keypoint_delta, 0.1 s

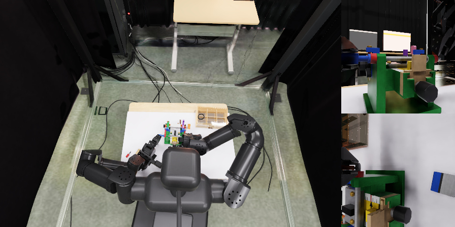R 115 1196 442, 3 86 51, -100 -1 7, 6. L -71 1222 453, 55 0 83, 0 100 0, 18. Camera 1337, 1 89 46, 100 -1 0

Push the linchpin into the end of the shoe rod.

R500505496494501497506501496 L500500500500482500500518500
